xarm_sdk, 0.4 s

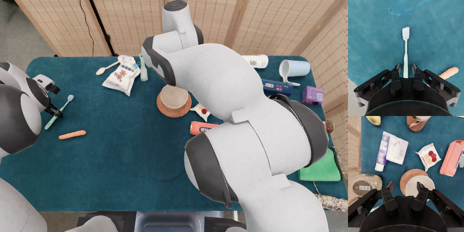R 637 -8 110, -9 -9 -99, -97 -20 10, 69. L 461 536 23, -2 1 -100, -41 -91 0, 36. Camera 161 -11 861, 36 2 -93, 7 -100 0
right.set_servo_cartesian([637.3, -7.7, 110.2, 174.0, -3.9, -78.0])
right.set_gripper_position(691)
left.set_servo_cartesian([460.9, 536.3, 22.6, -179.8, 1.4, -24.5])
left.set_gripper_position(358)

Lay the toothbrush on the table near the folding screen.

right.set_servo_cartesian([539.7, -103.6, 100.1, 179.1, -14.6, -51.3])
right.set_gripper_position(846)
left.set_servo_cartesian([461.6, 538.3, 21.5, -180.3, 0.0, -24.6])
left.set_gripper_position(362)
